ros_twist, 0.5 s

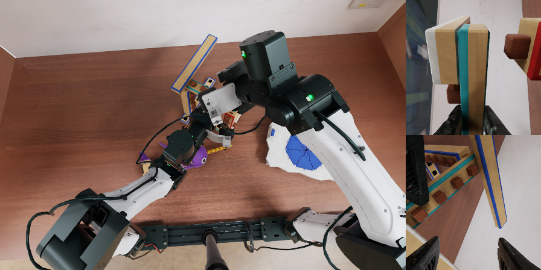R 360 -40 324, 60 37 -71, 60 37 71, 46. L 356 -23 223, 82 -57 -1, -1 0 -100, 15. Camera 72 31 786, 32 -2 -95, -7 -100 0

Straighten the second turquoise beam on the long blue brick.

right_twist: {linear: {x: 0.000, y: 0.000, z: 0.000}, angular: {x: 0.00, y: 0.00, z: 0.00}}
right_gripper: {position: 0.047}
left_twist: {linear: {x: -0.007, y: -0.004, z: -0.028}, angular: {x: 0.06, y: 0.02, z: -0.02}}
left_gripper: {position: 0.000}
